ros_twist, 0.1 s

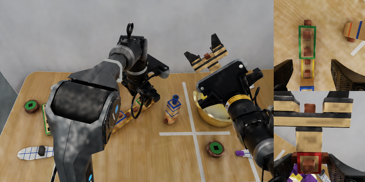R 350 -194 204, 94 -2 -34, 20 -78 59, 53. L 356 32 88, -1 -12 -99, -73 -68 9, 61. Camera -51 43 661, 60 0 -80, 0 -100 0

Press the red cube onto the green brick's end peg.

right_twist: {linear: {x: 0.000, y: 0.000, z: 0.000}, angular: {x: 0.00, y: 0.00, z: 0.00}}
right_gripper: {position: 0.041}
left_twist: {linear: {x: 0.020, y: -0.013, z: -0.020}, angular: {x: 0.16, y: -0.04, z: -0.09}}
left_gripper: {position: 0.062}
